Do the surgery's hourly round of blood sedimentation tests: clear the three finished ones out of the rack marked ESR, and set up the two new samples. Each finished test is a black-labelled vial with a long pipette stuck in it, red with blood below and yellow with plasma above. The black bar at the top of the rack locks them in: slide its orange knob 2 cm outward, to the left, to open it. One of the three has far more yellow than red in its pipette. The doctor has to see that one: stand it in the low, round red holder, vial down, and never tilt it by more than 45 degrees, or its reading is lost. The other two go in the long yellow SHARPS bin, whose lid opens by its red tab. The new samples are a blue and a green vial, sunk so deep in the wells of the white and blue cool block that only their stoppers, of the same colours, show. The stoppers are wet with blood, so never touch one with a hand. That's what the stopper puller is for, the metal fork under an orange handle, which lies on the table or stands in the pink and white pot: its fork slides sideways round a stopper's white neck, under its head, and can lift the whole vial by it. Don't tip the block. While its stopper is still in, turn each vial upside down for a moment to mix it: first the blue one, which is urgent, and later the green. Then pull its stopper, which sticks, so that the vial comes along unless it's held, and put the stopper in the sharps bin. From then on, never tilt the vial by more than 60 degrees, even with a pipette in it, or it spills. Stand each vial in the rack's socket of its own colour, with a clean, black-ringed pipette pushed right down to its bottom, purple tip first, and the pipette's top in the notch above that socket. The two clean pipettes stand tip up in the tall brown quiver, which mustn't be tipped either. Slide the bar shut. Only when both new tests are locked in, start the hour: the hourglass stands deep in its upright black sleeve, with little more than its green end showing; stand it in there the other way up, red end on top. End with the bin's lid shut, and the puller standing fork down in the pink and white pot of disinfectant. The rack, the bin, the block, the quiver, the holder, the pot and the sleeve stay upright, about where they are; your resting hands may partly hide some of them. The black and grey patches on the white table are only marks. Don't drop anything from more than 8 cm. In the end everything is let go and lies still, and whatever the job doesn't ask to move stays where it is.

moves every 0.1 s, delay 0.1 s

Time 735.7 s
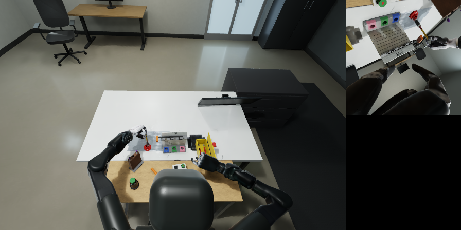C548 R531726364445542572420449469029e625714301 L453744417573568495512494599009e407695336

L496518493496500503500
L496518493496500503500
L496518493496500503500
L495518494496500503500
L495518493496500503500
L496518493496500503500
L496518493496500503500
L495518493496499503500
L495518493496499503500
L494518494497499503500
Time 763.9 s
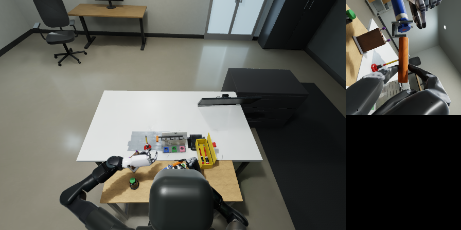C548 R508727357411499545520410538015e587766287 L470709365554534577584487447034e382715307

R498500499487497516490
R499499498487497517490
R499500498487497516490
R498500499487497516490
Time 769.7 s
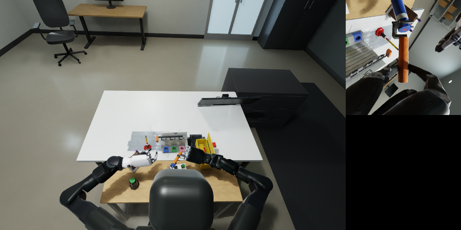C548 R508715364424542549437433460015e610712321 L470709365554534577584487447035e382715307

R502486507517500486490
R501487506517500486490e501458506 L513507500498507502500
R501487505517501486490e501455505 L527514500497513504500
R502488504512501491490 L522509501498509502500
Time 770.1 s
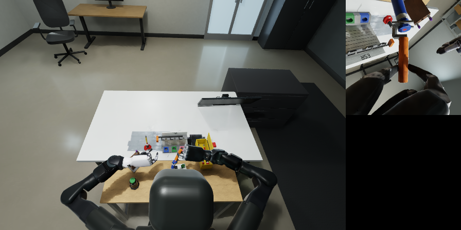C548 R508713365432546557426456448015e611701323 L474712364559537572579488441035e384715310

R502486505512500492490 L524508501499510503500
R502489506514500489490 L528513500498513505500
R502489506515501487490e497461501 L535516501497515506500
R502487505516501487490e496457500 L535514500498516507500e526489534
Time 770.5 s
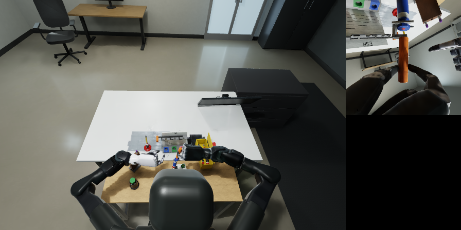C548 R508709367438546564422475443015e610691324 L484717364568542560570490429035e391716319

R502488505512500491490 L522507501500510505500e516485523
R501485505511500493490 L519504502501508505500
R501490505511501492490 L519506501500509505500
R502491505510501492490e496472498 L521507500500509505500
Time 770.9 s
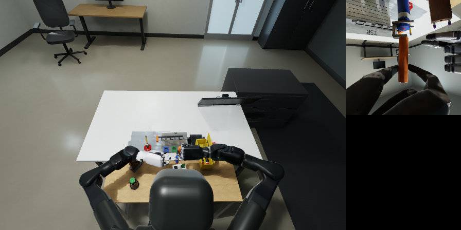C548 R508706368444543571420493440015e609680324 L492720364572548550560494420035e398712327

R502493502507500495490e496474497 L514505500500505504500e511486513
R502493503505500497490 L511504500500504503500e509483511
R501493502 L510503501501504504500
R501496501 L510502501501504503500
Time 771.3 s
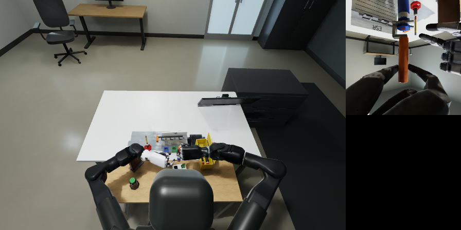C548 R509705368446543573420501440015e608675324 L497723364572552546555497416035e403709332

R501498501 L510502499500504502500
R502498502e499489498 L509504499500504503500
R502498502e498487497 L508504500500504503500e509487509
R501498501 L508503500500504503500e509486509
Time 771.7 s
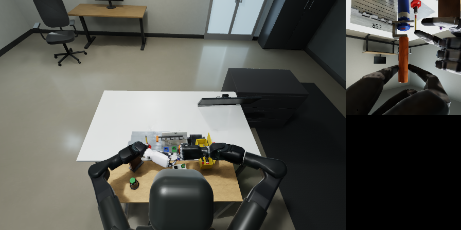C548 R509706369447543573420502440015e607673324 L500725364573554542550499414035e407707335

R500497500 L506501500501503502500
L504499500
hold
hold
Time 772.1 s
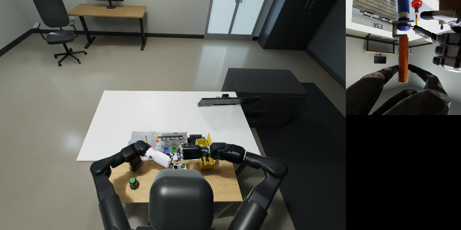C548 R509705369446542573420502440015e607672323 L501725364573555540548500412035e409705336

hold
hold
hold
hold
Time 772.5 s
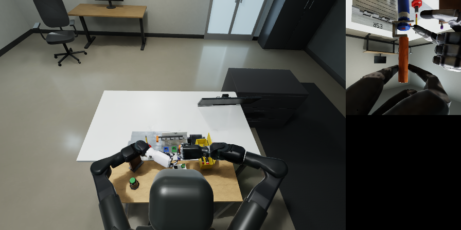C548 R509705369446542573420502440015e607671323 L501725364573555540548500412035e409705336

L503506503501500499500
L506511507502500497500
L510513508502500497500
L511514507
L513512507
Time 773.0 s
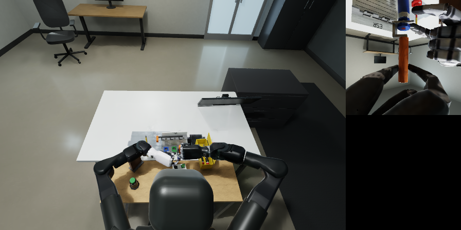C548 R509705369446542573420502440015e607671323 L505728367575551542548501412035e413708338

Re498493499 L513511507e515500508
Re498492499 L509507504e510496506
L504503501
L501498501
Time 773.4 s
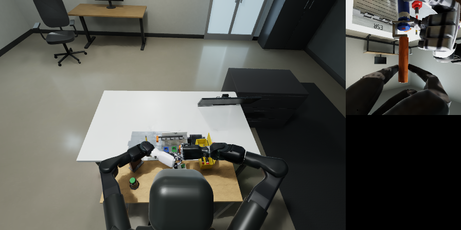C548 R509705369447542573420502441015e607670323 L508731368575552541547501412035e416708339

L500498501500500500471
L500499501500500500471
L499499501499499500491
L500500501499499500495
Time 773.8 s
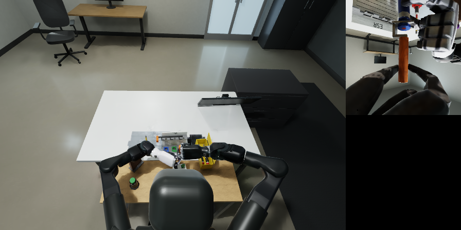C548 R509705369447542573420502440015e607669323 L508731368575552541547501412019e417708340

L500501500500500500495
L500501500500500500495
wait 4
R499497500 L499500501
R498495499 L499501502
R499493499 L499502501
